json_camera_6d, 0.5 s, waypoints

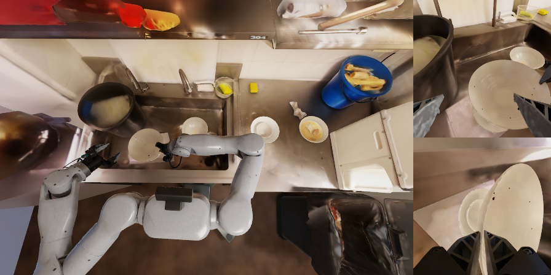R -271 80 946, -67 16 72, -70 -45 -55, 2. L -478 61 829, 38 -51 77, 89 44 -14, 83. Camera 1140, 0 -30 -95
{"right": {"position": [-0.271, 0.080, 0.946], "rotation": [-0.232, 0.879, -0.416, -0.702, -0.448, -0.554], "gripper": 0.002}, "left": {"position": [-0.478, 0.061, 0.829], "rotation": [0.271, -0.737, -0.619, 0.886, 0.442, -0.139], "gripper": 0.083}}

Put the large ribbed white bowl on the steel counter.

{"right": {"position": [-0.250, 0.075, 0.915], "rotation": [-0.233, 0.881, -0.411, -0.697, -0.446, -0.561], "gripper": 0.000}, "left": {"position": [-0.478, 0.061, 0.829], "rotation": [0.271, -0.737, -0.619, 0.886, 0.442, -0.138], "gripper": 0.083}}
